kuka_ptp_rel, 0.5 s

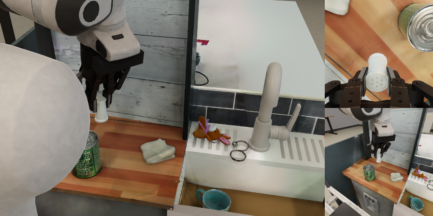R joints -1 -1 6 -158 26 161 66, 413 35 251, 10 15 -98, -76 65 2, 24. Camera -181 -221 639, 83 16 -54, 20 -98 0

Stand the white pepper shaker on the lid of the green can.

PTP_REL {A1 2.99, A2 -9.90, A3 -2.26, A4 -7.21, A5 1.15, A6 -4.39, A7 -11.24}
GRIP(0.1)
